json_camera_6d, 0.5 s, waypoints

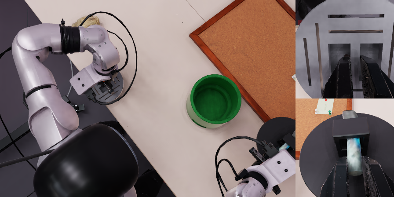R 305 126 758, 67 -45 59, 65 74 -16, 13. L -125 -44 922, -18 32 93, -58 -80 17, 8. Camera 931, 0 -22 -98
{"right": {"position": [0.305, 0.126, 0.758], "rotation": [0.362, -0.490, -0.793, 0.648, 0.744, -0.164], "gripper": 0.013}, "left": {"position": [-0.125, -0.044, 0.922], "rotation": [-0.798, 0.505, -0.328, -0.575, -0.801, 0.166], "gripper": 0.008}}

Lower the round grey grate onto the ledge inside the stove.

{"right": {"position": [0.305, 0.126, 0.758], "rotation": [0.363, -0.489, -0.793, 0.647, 0.745, -0.163], "gripper": 0.000}, "left": {"position": [-0.030, -0.036, 0.861], "rotation": [-0.347, 0.825, -0.447, -0.936, -0.338, 0.101], "gripper": 0.000}}
